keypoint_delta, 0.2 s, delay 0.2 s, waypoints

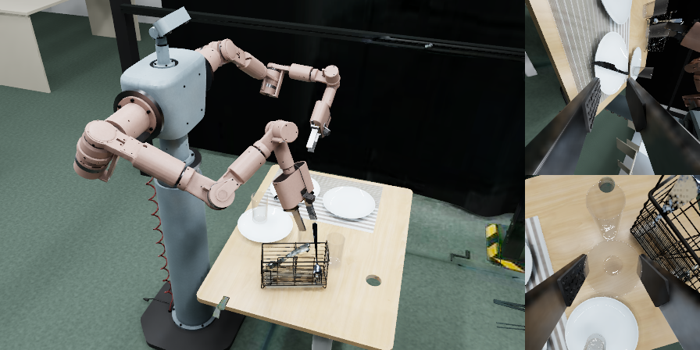R 146 985 1171, 34 91 -25, -58 -1 -82, 61. L 201 1005 1676, -34 55 -76, -24 -83 -50, 30. Camera 1123, 0 56 83, 100 0 0

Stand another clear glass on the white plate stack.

R414502606475500529565501582 L500501501499496497501503502
